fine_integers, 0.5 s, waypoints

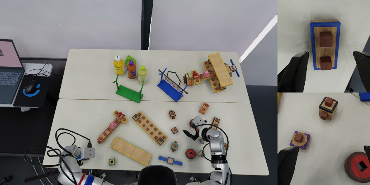R 326 -205 78, 54 53 -65, 70 -71 -1, 81. L 155 368 30, -3 0 -100, -99 -15 3, 52. Camera 41 49 1048, 44 2 -90, 2 -100 -2
32562,-20533,7765,-24044,-9841,-10965,8149,15535,36767,2959,23633,-20366,-401,5247

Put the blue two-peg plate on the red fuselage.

32574,-20525,7764,-24036,-9858,-10974,8137,16127,36801,1691,23871,-20258,-184,5348
